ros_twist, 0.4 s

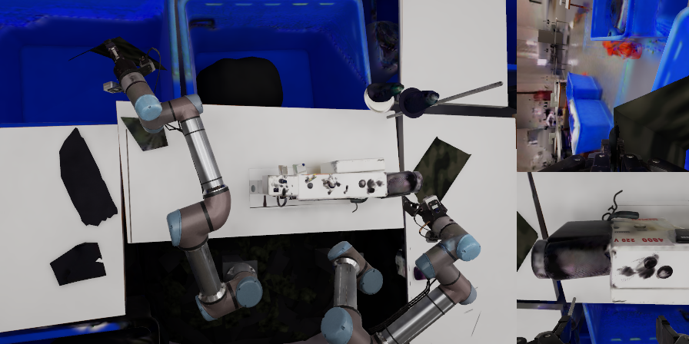R 378 -342 430, 51 -2 -86, 1 100 -1, 88. L 931 780 359, 80 47 -38, -33 -19 -92, 9. Camera 455 557 1648, 3 -22 -97, -2 -97 22

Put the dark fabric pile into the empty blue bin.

right_twist: {linear: {x: 0.000, y: 0.000, z: 0.000}, angular: {x: 0.00, y: 0.00, z: 0.00}}
right_gripper: {position: 0.088}
left_twist: {linear: {x: 0.000, y: 0.000, z: 0.001}, angular: {x: 0.00, y: 0.00, z: 0.00}}
left_gripper: {position: 0.005}
